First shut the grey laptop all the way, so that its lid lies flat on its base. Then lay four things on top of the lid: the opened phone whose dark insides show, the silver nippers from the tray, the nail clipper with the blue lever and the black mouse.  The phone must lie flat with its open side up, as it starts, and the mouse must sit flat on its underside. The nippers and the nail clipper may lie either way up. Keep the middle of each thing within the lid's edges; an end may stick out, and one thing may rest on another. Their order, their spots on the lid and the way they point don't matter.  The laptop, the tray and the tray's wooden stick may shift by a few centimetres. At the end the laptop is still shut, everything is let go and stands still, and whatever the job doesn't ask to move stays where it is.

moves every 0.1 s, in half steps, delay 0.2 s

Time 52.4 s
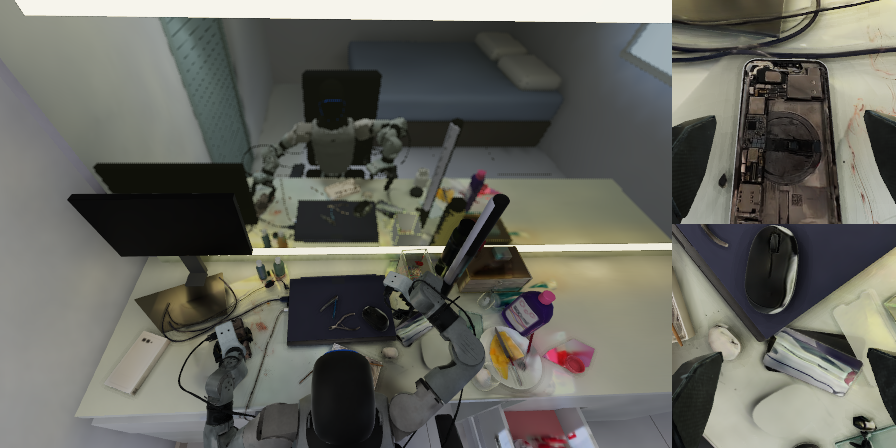C549 R548709347479597514555500584082e572667303 L417739337466561572590498544081e431721263

L504506496
L504506496
L502504498
hold
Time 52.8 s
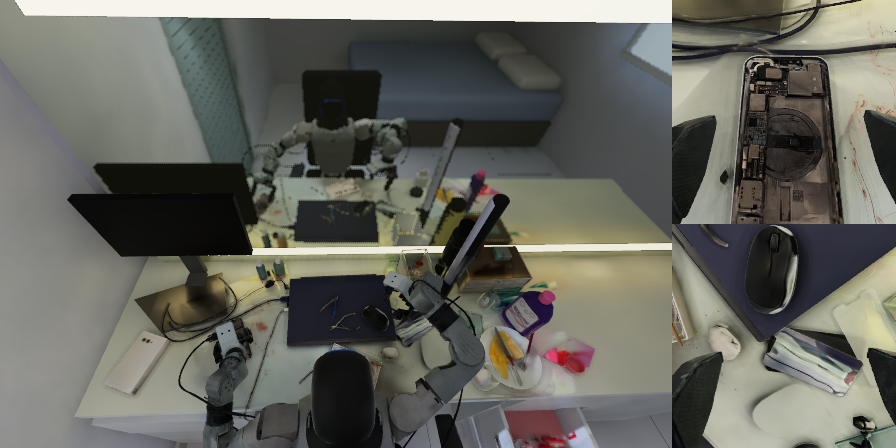C549 R548709347479597514555500584082e572667303 L417739336466561571590500543081e431721263

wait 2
L500512500
L498524502
L496532502
L494534502
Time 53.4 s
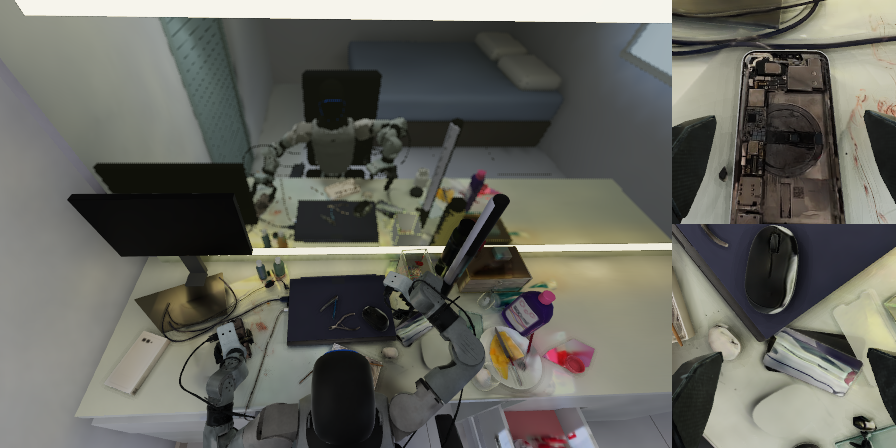C549 R548709347479597514555500584082e572667303 L418741336466562571590500543081e431722262

L494534500
L494532500
L496524500
L496520500
